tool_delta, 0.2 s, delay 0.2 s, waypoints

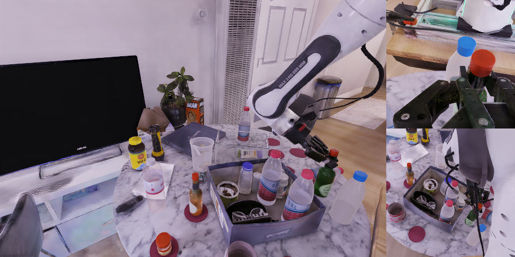R 447 383 489, 68 50 -54, -59 -7 -80, 27. Camera 600, -1 46 89, 100 2 0

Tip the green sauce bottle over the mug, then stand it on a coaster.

R504500498500500500473
